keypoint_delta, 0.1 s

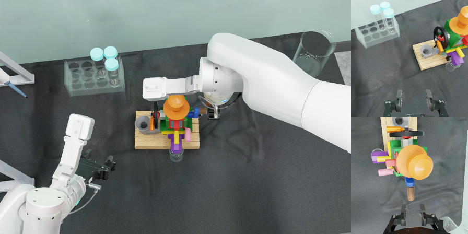R 80 879 462, -2 96 28, 1 -28 96, 24. L -172 910 344, 19 71 68, 96 1 -28, 43. Camera 1083, 0 90 44, 100 0 0

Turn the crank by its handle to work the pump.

R500508501500501496500499504 L500500499496500502505501500
